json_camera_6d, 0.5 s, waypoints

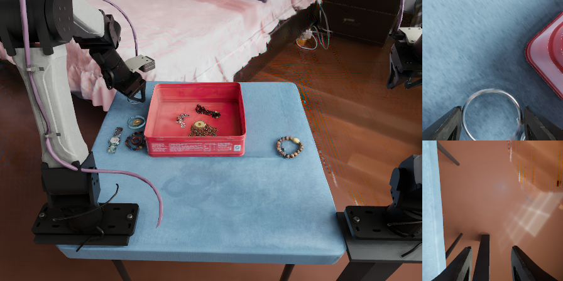R 409 -123 644, 2 46 89, 100 1 -3, 33. L -222 -135 876, 24 46 86, 75 48 -46, 50. Camera 557, -1 -72 -70
{"right": {"position": [0.409, -0.123, 0.644], "rotation": [0.023, -0.890, 0.455, 1.000, 0.011, -0.028], "gripper": 0.033}, "left": {"position": [-0.222, -0.135, 0.876], "rotation": [0.623, -0.748, 0.228, 0.745, 0.479, -0.464], "gripper": 0.050}}

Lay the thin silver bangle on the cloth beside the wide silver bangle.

{"right": {"position": [0.409, -0.123, 0.644], "rotation": [0.023, -0.890, 0.456, 1.000, 0.011, -0.027], "gripper": 0.033}, "left": {"position": [-0.219, -0.110, 0.890], "rotation": [0.617, -0.739, 0.269, 0.751, 0.451, -0.483], "gripper": 0.037}}
